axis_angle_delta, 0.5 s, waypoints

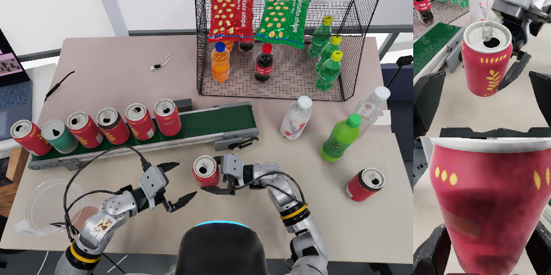R 293 41 110, 6 96 -26, 100 -4 7, 66. L 254 89 182, 54 -77 -32, -82 -56 -4, 81. Camera 10 -6 853, 47 6 -88, 4 -100 -4

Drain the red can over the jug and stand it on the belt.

right gripper: 5.0
left position: 1.4 -2.2 -0.6; rotation: -0.75 0.66 0.00 0.1; gripper: 8.2
